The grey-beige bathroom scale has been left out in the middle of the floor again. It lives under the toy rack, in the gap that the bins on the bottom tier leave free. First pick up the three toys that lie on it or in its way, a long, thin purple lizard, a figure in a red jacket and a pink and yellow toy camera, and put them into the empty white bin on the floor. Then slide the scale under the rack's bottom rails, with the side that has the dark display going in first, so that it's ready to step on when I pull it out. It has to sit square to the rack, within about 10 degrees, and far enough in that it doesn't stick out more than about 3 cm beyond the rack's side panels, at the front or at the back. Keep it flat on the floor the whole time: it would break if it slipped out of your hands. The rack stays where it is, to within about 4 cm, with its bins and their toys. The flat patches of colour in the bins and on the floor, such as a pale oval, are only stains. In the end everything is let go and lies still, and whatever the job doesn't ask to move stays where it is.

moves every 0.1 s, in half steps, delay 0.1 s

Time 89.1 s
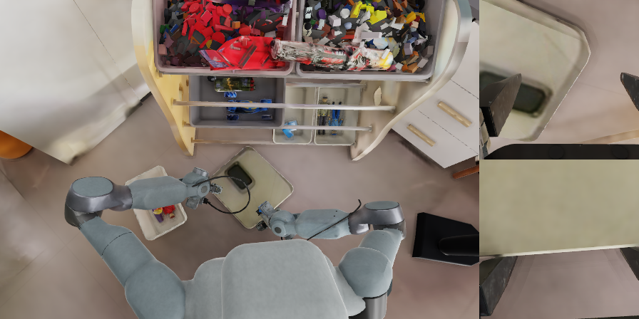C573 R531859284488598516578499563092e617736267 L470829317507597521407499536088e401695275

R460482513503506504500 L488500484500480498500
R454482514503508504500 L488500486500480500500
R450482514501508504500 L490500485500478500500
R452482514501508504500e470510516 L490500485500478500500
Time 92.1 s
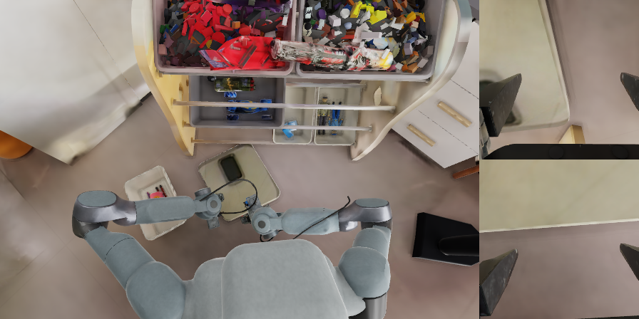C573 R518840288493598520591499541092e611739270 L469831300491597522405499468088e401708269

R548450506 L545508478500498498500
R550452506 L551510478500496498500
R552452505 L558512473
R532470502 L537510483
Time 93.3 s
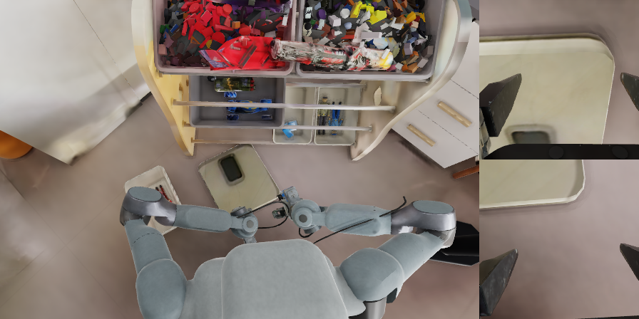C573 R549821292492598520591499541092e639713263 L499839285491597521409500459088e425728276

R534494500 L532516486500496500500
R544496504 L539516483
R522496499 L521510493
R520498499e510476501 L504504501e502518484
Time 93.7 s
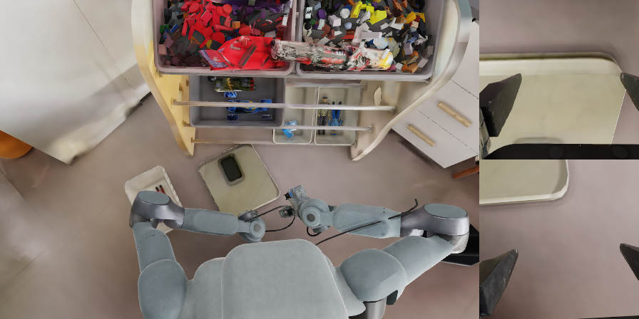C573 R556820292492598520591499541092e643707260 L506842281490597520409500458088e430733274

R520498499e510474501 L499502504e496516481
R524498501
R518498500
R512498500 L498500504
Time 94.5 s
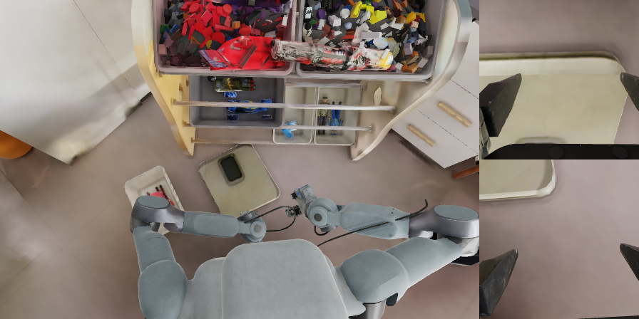C573 R562820293492598520591499541092e646701258 L506842281490597521409500458088e429736271

R508500499
R504500499e501490506
Re499492508
hold
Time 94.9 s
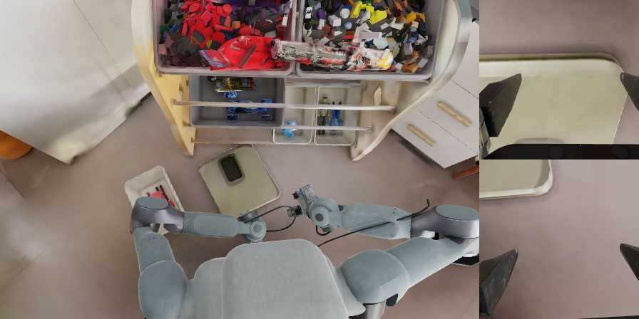C573 R564820293492598520591499541092e647700258 L506842281490597521409500458088e429737270

hold
hold
hold
L500526502
L498550504500498500500
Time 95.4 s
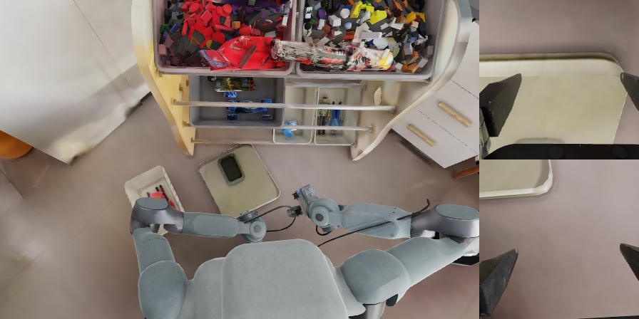C573 R564820293492598520591499541092e646700258 L506843282490597521409500458088e429737269

L496562501
L496562501
L496562501
L496562501e516530468
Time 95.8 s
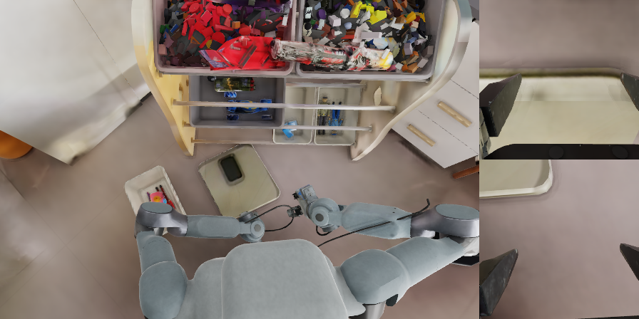C573 R564820293492598520591499541092e646700258 L506855282490597521410500457088e432741266

L493536509e507520475
L490512517
L491496523
L490492517
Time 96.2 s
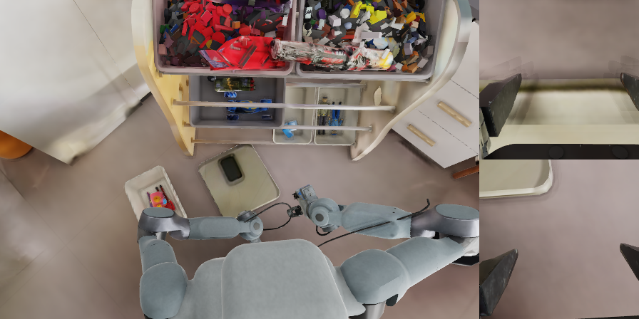C573 R564820293492598520591499541092e646700258 L504861284490597521410500457088e433744263

L494490511
L494490513
L492488517e491498495
L489488519502502500500e489498494
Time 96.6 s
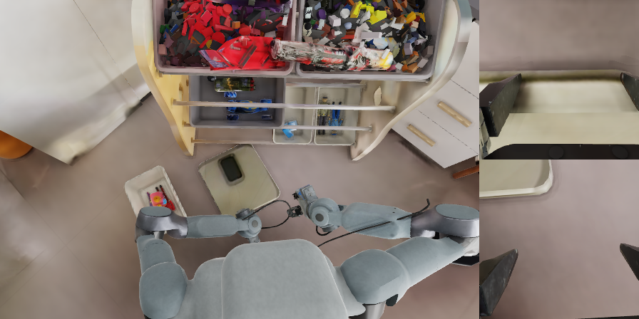C573 R564820293492598520591499541092e646700258 L503860285490597520410500457088e431743263

L489488525
L486488528504502501500
L483486534504504501500
L483486538
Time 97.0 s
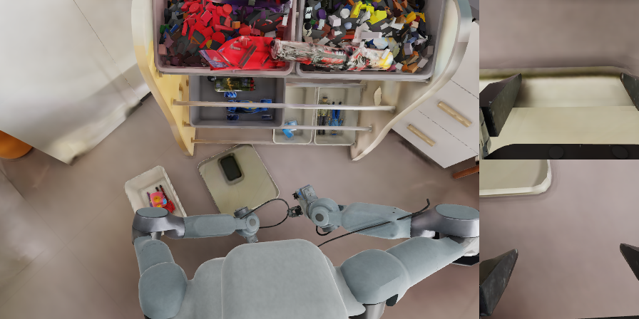C573 R564820293492598520591499541092e646700258 L501858286490598519409499460087e429742263

L485486540504504501500
L483484540504504499500
L480484546506504499500
L482484544506506501500
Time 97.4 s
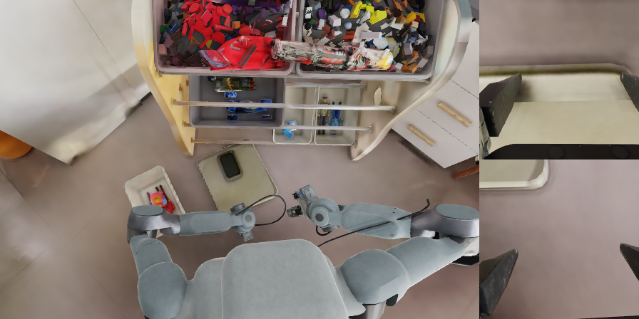C573 R564820293492598520591499541092e646700258 L498857289491598519407499463087e426739264

L482484546506506501500
L482484546504506499500
L482484546504506499500
L484484548506506499500
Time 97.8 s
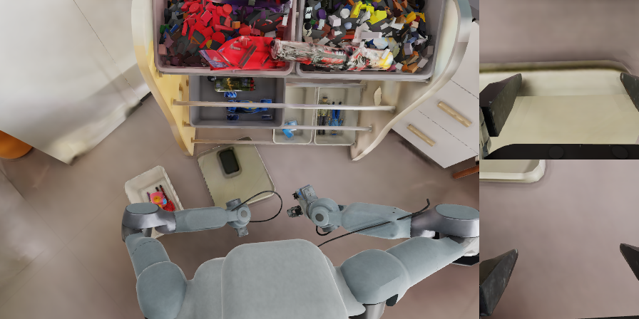C573 R564820293492598520591499541092e646700258 L494855294492598519405499468087e423736265

L484484548506504499500
L484482548506506501500
L484482548504506501500
L484484548504506499500
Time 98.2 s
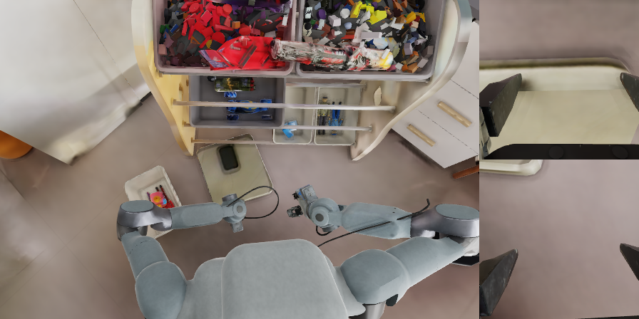C573 R564820293492598520591499541092e646700258 L491854299493598520404499472087e420734266

L496486518506502499500
L508486487506500501500
L509510481
L505538480
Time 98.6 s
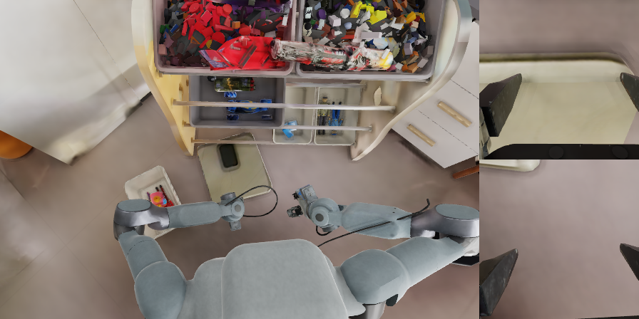C573 R564820293492598520591499541092e646700258 L490852300493597523403499474087e419732267

L497550492
L497550496
L493532507
L491512519
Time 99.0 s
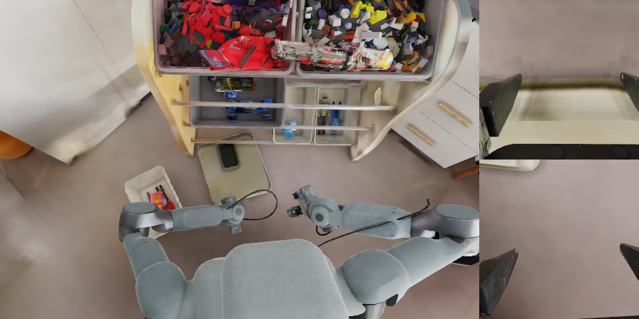C573 R564820293492598520591499541092e646700258 L490860299494597522403500474087e421735265

L493496521e500488514
L498490518e498486514
L498490514
L496488518
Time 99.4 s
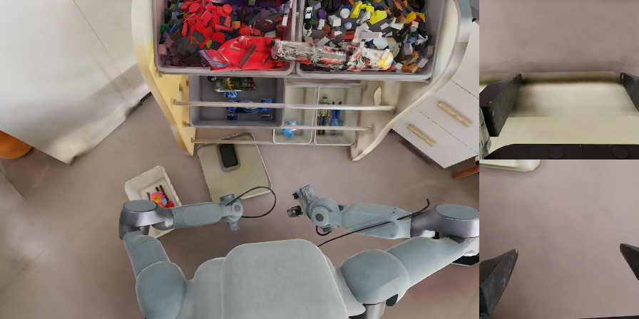C573 R564820293492598520591499541092e646700258 L488861301493597521403499474087e421734267

L493488521
L493486525
L490484529504502499500
L490484533
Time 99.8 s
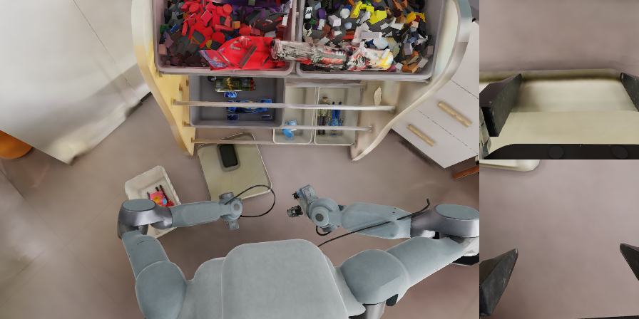C573 R564820293492598520591499541092e646700258 L488859301494598520403499476087e421733267

L487484539504502501500
L489482541504504501500
L486482547506504501500
L484484546506504499500
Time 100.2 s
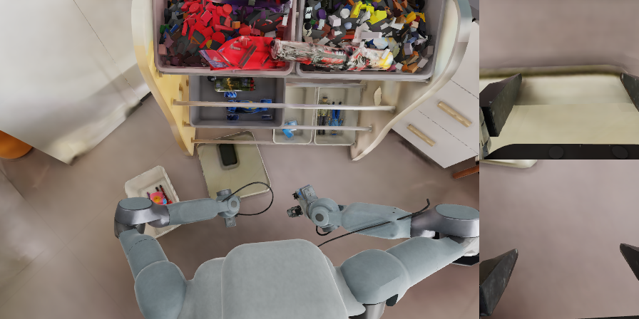C573 R564820293492598520591499541092e646700258 L486858304495598520402499479087e419731268

L484484546506504499500
L481484550506504501500
L483484552506506501500
L483482552506506501500
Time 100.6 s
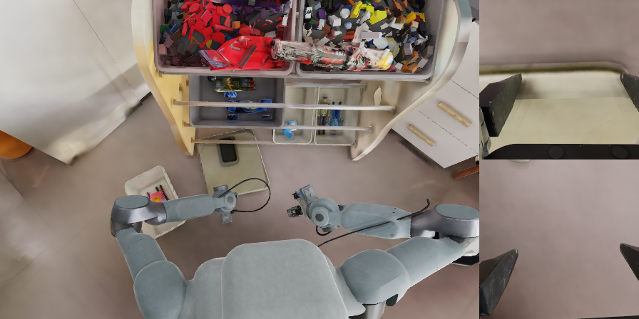C573 R564820293492598520591499541092e646700258 L483856308496598520402499483087e417729269

L483482552506506501500
L485484553506504501500
L485484553506504501500
L485482553506506499500
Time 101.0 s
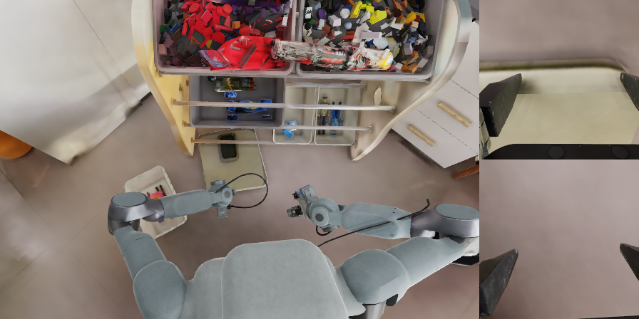C573 R564820293492598520591499541092e646700258 L481855313497598521401499487088e416726271

L483480552506506499500
L486482549504504501500
L491486539
L498476518
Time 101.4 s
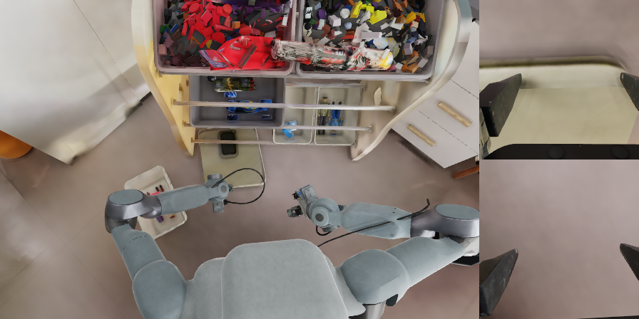C573 R564820293492598520591499541092e646700258 L478853318498598520400499492087e414723272

L502464498
L504472499
L509492495
L504498501
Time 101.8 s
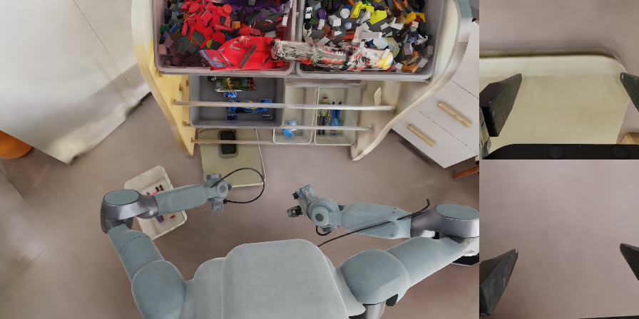C573 R564820293492598520591499541092e646700258 L478849318497597523400499491087e413722272

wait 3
L506506483
L511516465
L512538467498498500500
L512550485500496500500
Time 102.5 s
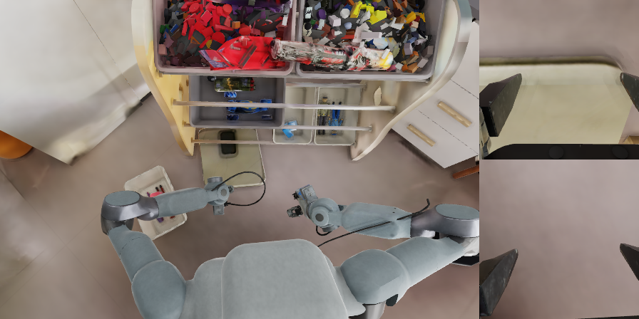C573 R564820293492598520591499541092e646700258 L479851315498597523400500490087e413723271

L510554501500494500500
L506556501
L500534512
L493512521
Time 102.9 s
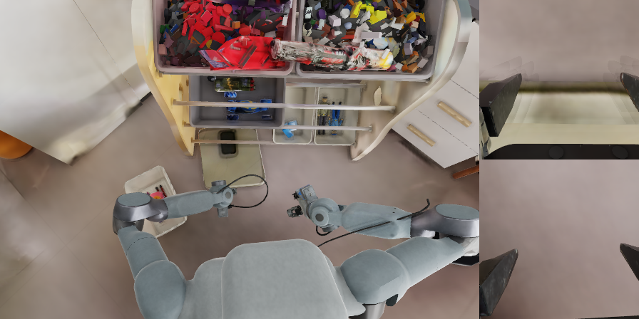C573 R564820293492598520591499541092e646700258 L482860315498597523401500488087e419729271

L493498521
L498492518
L500490514
L498490514
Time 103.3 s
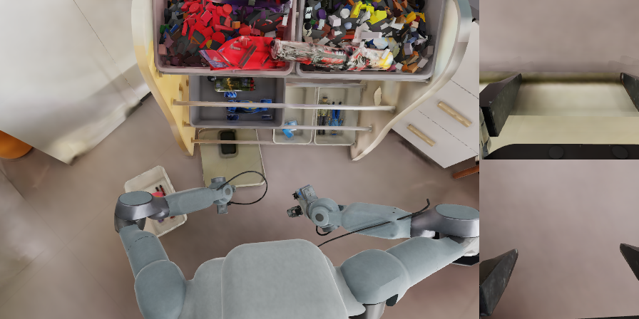C573 R564820293492598520591499541092e646700258 L481860318497597523401500488087e420728272

L498490518
L497488522
L499486526
L498484532504500501500
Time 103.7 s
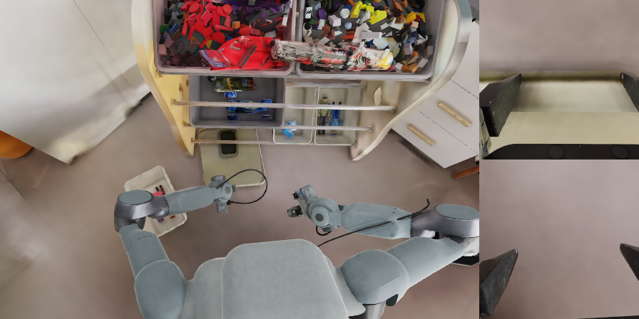C573 R564820293492598520591499541092e646700258 L481860318497598521401500488087e420728273

L497482540
L496480546506502501500
L498480550
L497480552504502499500
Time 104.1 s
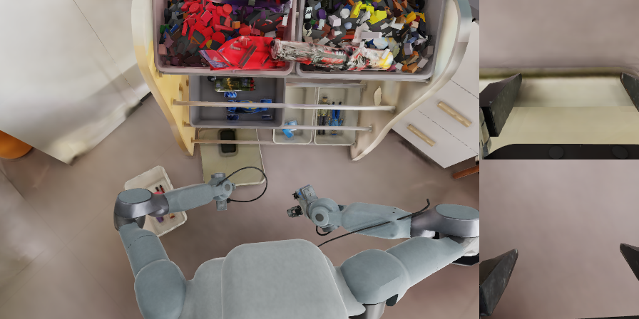C573 R564820293492598520591499541092e646700258 L481858320497598521400499490087e420727273

L497480554504502499500
L496480558506502499500
L499480556506502499500
L501480557506504501500
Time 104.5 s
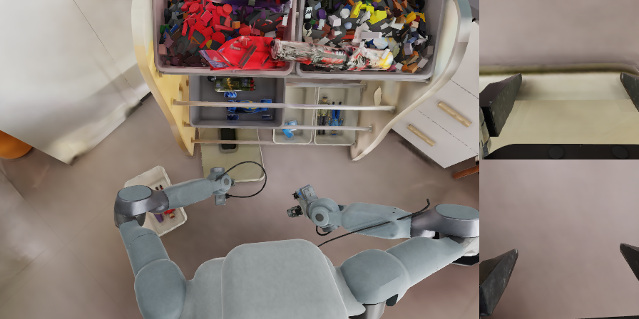C573 R564820293492598520591499541092e646700258 L480857326498598520400500493087e421725276

L501480557506504501500
L503478557506502499500
L501480555506502499500
L501480557506502499500
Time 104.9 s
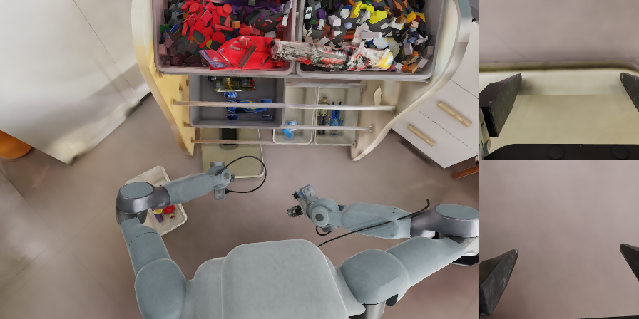C573 R564820293492598520591499541092e646700258 L480855331498598521400499496087e422724278

L501478557506504499500
L501478557506504499500
L503480521
L504482484e484488498
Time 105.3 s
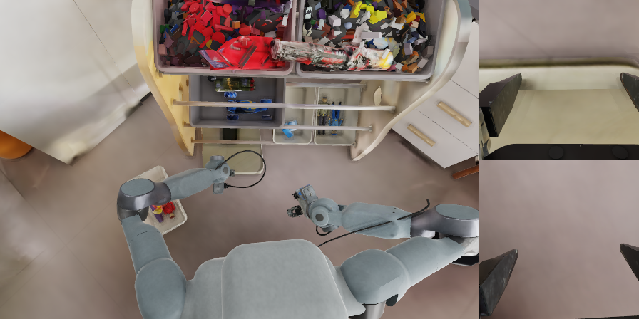C573 R564820293492598520591499541092e646700258 L480853337499598522400500499087e423722280

L521502481e506500503
L537526483
L545534492
L539536495
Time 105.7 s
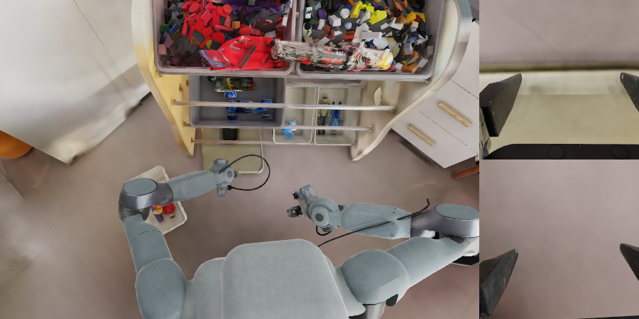C573 R564820293492598520591499541092e646700258 L486854335500597524400500499087e425723280

L537536495
L537536495
L519524509
L501510520
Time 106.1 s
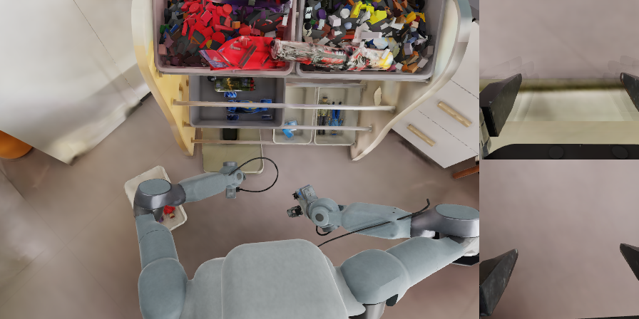C573 R564820293492598520591499541092e646700258 L494860335500597524400501499087e434728281

L489498523
L496492518
L500492514
L500490518
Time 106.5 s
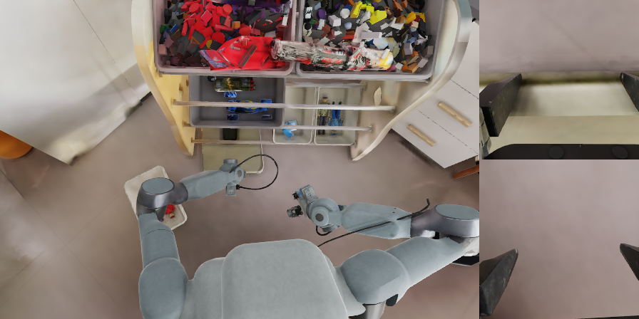C573 R564820293492598520591499541092e646700258 L493861337500597523400500499087e435728282

L499486522
L497484526
L496482532
L493480537
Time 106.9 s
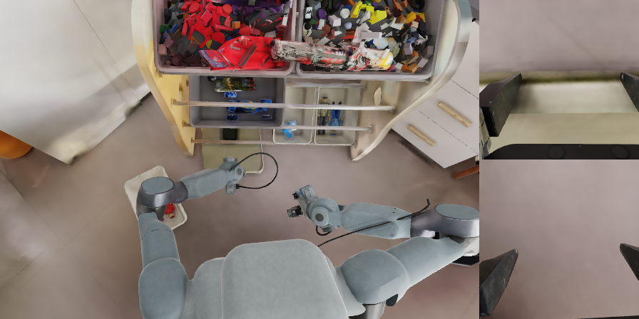C573 R564820293492598520591499541092e646700258 L493860337500598522400500500087e436727283

L492480543
L490480547504500501500
L488480549
L487478553e501496504
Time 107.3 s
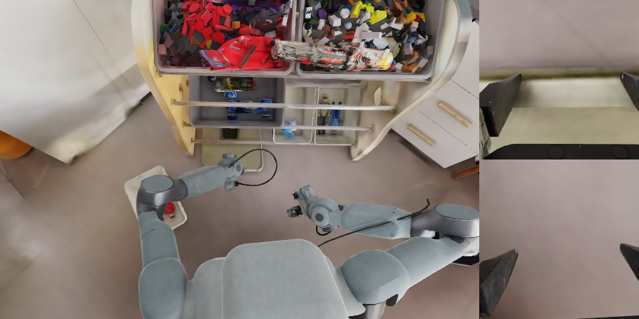C573 R564820293492598520591499541092e646700258 L493859340500598521400500501087e436726283

L487478553506500501500e501496504
L487480553
L487482551504502501500
L485480556
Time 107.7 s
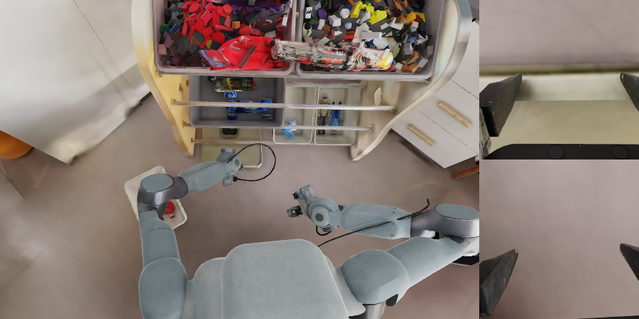C573 R564820293492598520591499541092e646700258 L491857346500598521400500502087e437726284

L485478556
L485480553506500501500
L485480553
L483478556506500501500
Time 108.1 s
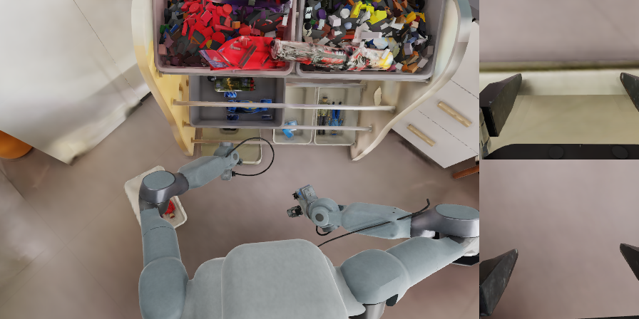C573 R564820293492598520591499541092e646700258 L490855351501598521400500504087e438724286

L483478556
L483480552504500502500
L487484541
L488472519
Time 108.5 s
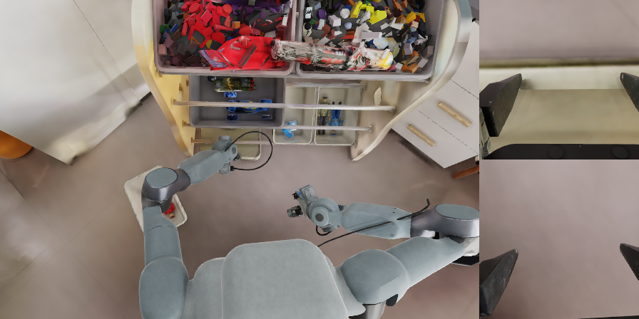C573 R564820293492598520591499541092e646700258 L488854356501598521400500505087e440723287

L488462496
L497474492
L514494488
L509500495
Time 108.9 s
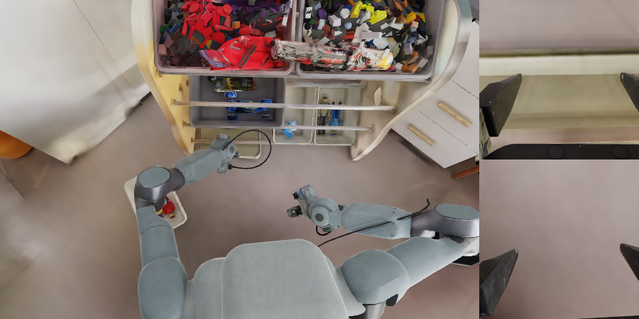C573 R564820293492598520591499541092e646700258 L486848358500597523400499504087e435720287

hold
hold
L498474482
L494446465
L497420449500502498505
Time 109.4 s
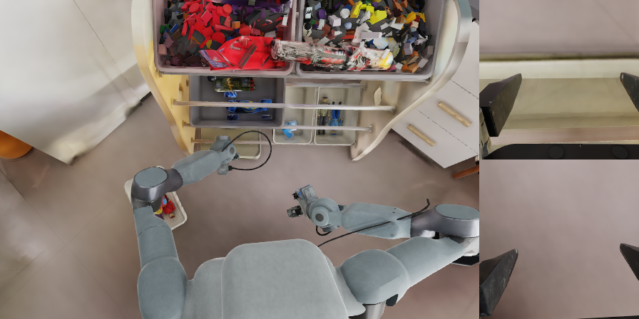C573 R564820293492598520591499541092e646700258 L485845355499597523400498503087e432719287

L504410436501504496505
L504410424501504496508
L502412420500504498505
L503416416500504498508
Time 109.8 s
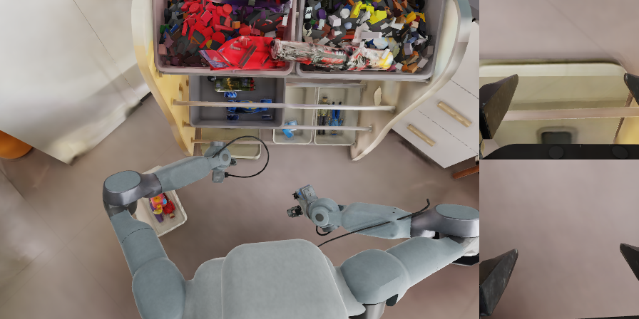C573 R564820293492598520591499541092e646700258 L482828342499597523400498503094e416711282

L501418415501502496506
L503452448
L508484483e492484501
L504498499e503490506
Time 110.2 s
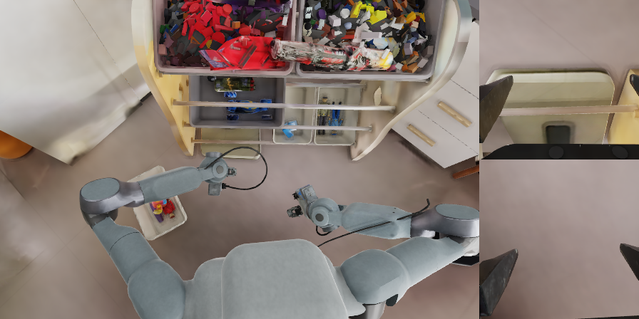C573 R564820293492598520591499541092e646700258 L481816329501597523400500504101e406705276

hold
hold
hold
hold
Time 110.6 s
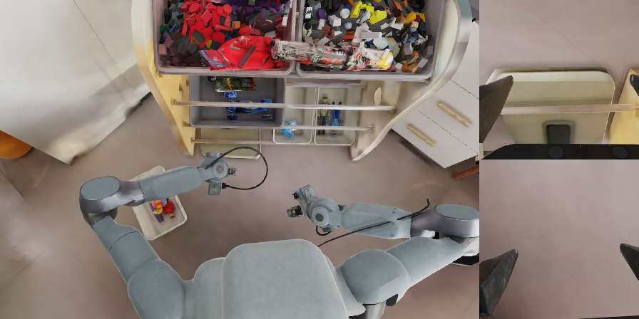C573 R564820293492598520591499541092e646700258 L482816329501597523400500504101e406704277

hold
hold
hold
hold
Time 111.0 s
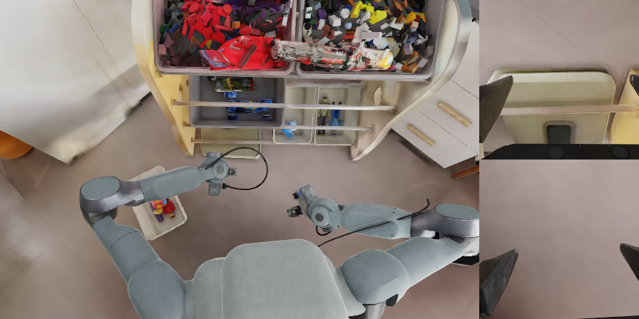C573 R564820293492598520591499541092e646700258 L482816329501597523400500504101e406704277

hold
hold
hold
hold
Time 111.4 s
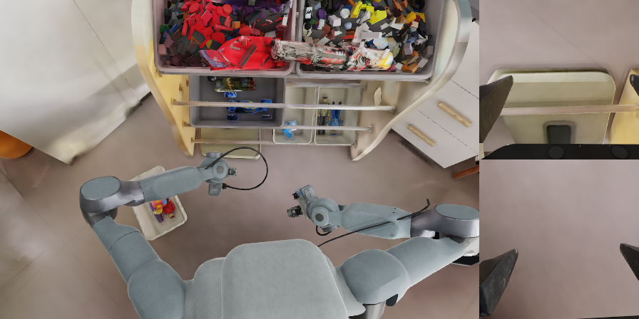C573 R564820293492598520591499541092e646700258 L482816329501597523400500504101e406704277

hold
hold
hold
hold
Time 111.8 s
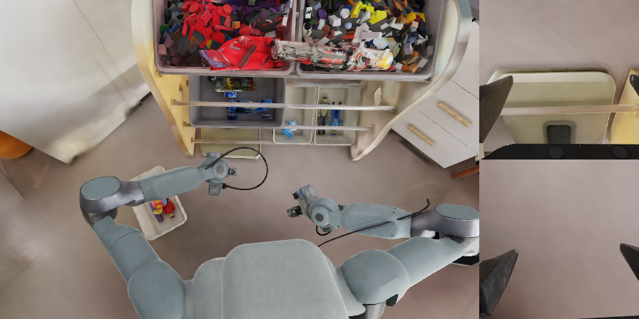C573 R564820293492598520591499541092e646700258 L482816329501597523400500504101e406704277

done
